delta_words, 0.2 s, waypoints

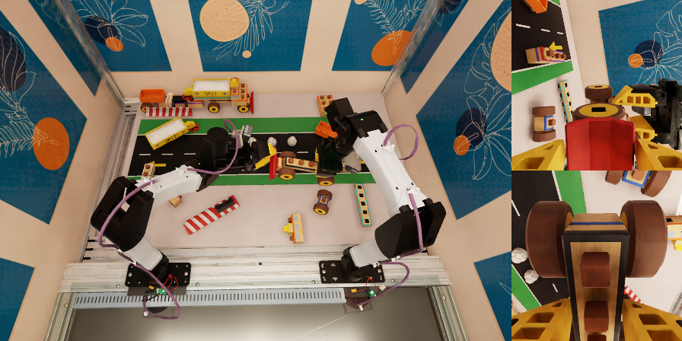R 190 731 438, -25 96 12, -7 11 -99, 31. L 42 726 475, 96 19 23, 22 -96 -15, 43. Camera 943, 0 87 50, 100 0 0

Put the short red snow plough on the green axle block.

R left 1 down 1 ccw 1 close 31 L left 3 down 10 near 10 tipnear 2 cw 1 tipleft 1 close 43
